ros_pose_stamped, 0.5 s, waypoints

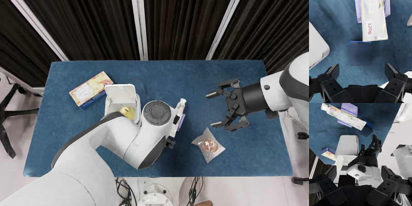R 399 -153 338, -6 71 -71, -100 -8 0, 85. L 345 10 121, 0 0 -100, -48 -88 0, 85. Camera 204 10 864, 37 2 -93, 5 -100 0
right_pose: {position: {x: 0.3989, y: -0.1528, z: 0.3382}, orientation: {x: -0.680, y: 0.625, z: 0.281, w: 0.260}}
right_gripper: {position: 0.0848}
left_pose: {position: {x: 0.3455, y: 0.0104, z: 0.1207}, orientation: {x: 0.969, y: -0.245, z: -0.001, w: 0.002}}
left_gripper: {position: 0.0847}

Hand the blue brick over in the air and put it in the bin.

right_gripper: {position: 0.0850}
left_pose: {position: {x: 0.3446, y: 0.0144, z: 0.0412}, orientation: {x: 0.969, y: -0.247, z: -0.001, w: 0.001}}
left_gripper: {position: 0.0848}
